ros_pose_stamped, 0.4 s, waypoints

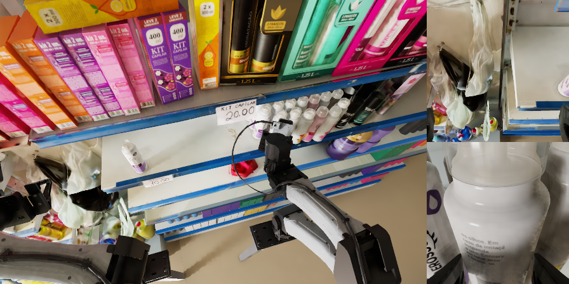R 300 -316 82, 84 -48 -27, -49 -87 1, 52. L 190 388 253, 83 0 -56, 1 -100 1, 98. Camera -81 18 707, 53 -14 -84, -25 -97 0
right_pose: {position: {x: 0.3005, y: -0.3158, z: 0.0818}, orientation: {x: 0.771, y: -0.202, z: 0.583, w: 0.157}}
right_gripper: {position: 0.0521}
left_pose: {position: {x: 0.1898, y: 0.3884, z: 0.2531}, orientation: {x: 0.884, y: 0.008, z: 0.467, w: 0.002}}
left_gripper: {position: 0.0982}

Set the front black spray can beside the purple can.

right_pose: {position: {x: 0.3004, y: -0.3159, z: 0.0818}, orientation: {x: 0.771, y: -0.202, z: 0.583, w: 0.157}}
right_gripper: {position: 0.0000}
left_pose: {position: {x: 0.1899, y: 0.3885, z: 0.2533}, orientation: {x: 0.884, y: 0.008, z: 0.468, w: 0.002}}
